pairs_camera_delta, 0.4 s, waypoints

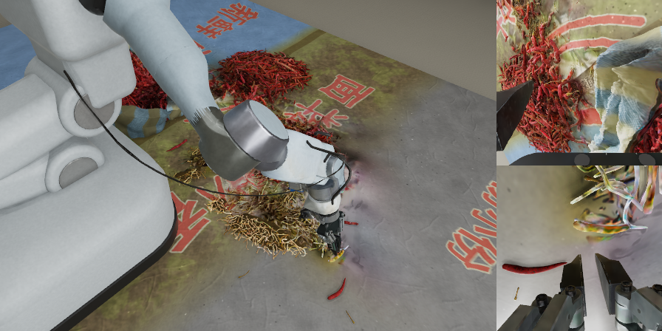R 240 232 1077, 27 81 52, 63 -56 54, 14. L -277 -353 1440, 58 57 58, -81 50 32, 101. Camera 990, 0 -70 -72

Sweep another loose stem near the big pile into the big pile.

R: position x=+17 y=+56 z=-61 rotation rx=+0.9 ry=-22.8 rz=-19.8 grip=+1 | L: position x=+0 y=+0 z=+0 rotation rx=+0.0 ry=-0.1 rz=+0.0 grip=+1
